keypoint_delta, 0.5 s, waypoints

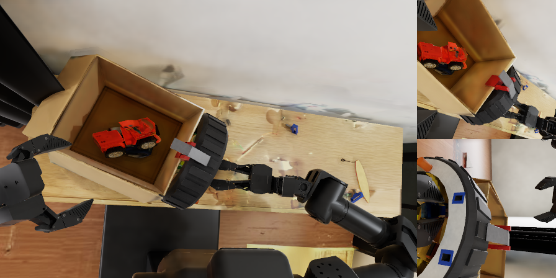R 222 783 -37, -96 25 10, 10 -1 100, 25. L -73 625 -22, 60 77 23, 36 0 -93, 108. Camera 1019, 28 96 7, 96 -28 0

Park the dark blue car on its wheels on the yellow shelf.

R494503500503500526498500475 L500500500498500504501500496
